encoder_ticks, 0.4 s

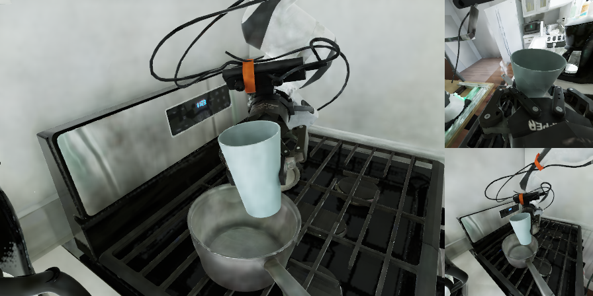R joints -12 28 -6 -104 52 74 49, 504 68 258, -33 90 -30, 94 28 -20, 72. Camera 334 387 502, 52 -72 -47, -82 -57 -4
1908,2362,1975,869,2641,2891,2610,72

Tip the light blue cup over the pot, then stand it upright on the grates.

1845,2313,1964,800,2563,2866,2411,33
